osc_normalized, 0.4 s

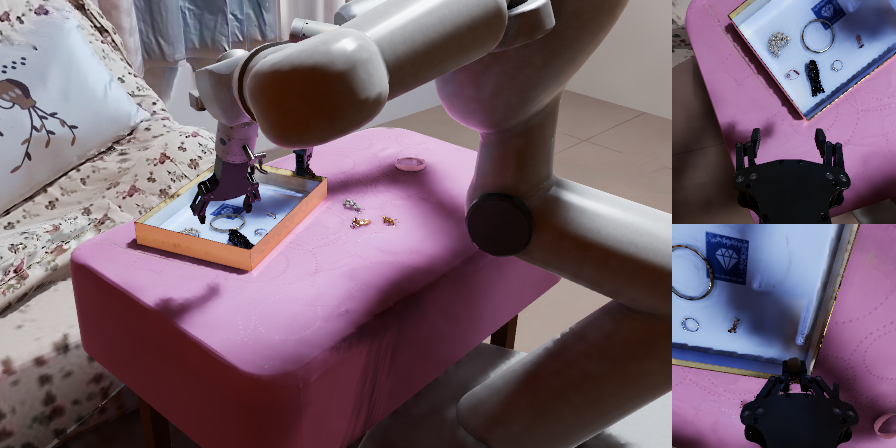R 431 -102 68, 12 2 -99, 22 -98 0, 12. L 402 213 132, 35 -25 -90, -59 -81 0, 69. Camera -234 1141 704, 38 -79 -47, -90 -43 0

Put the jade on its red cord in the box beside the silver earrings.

[0.259, 0.208, -0.272, -0.045, 0.194, 0.112, 0.88, 0.000, 0.000, 0.000, 0.000, 0.000, 0.000, -1.00]
